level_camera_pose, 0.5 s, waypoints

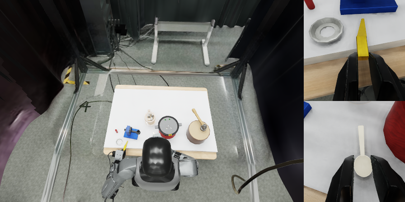R 26 1163 357, -20 69 70, 96 1 27, 21. L -199 1194 289, 21 47 85, 97 1 -25, 13. Camera 1224, 0 87 50, 100 0 0
R507791339480569570596501527021 L450799322521547585597501475013

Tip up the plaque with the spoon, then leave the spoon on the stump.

R507793339479570569596501528021 L450799322522547585597501475000
